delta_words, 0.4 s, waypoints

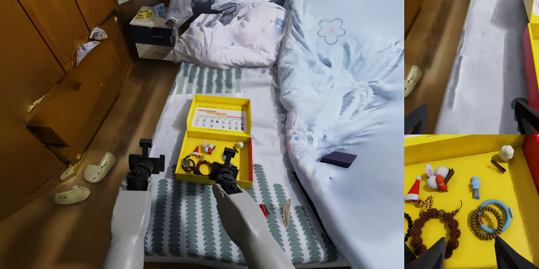R 79 761 401, 6 70 71, 97 14 -21, 50. L -226 720 430, -7 61 79, 99 11 1, 89. Base. Camera 876, -1 80 60, 100 1 0

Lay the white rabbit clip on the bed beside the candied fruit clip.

R left 22 down 1 away 25 cw 3 tipleft 2 open 1 L right 0 B500500500
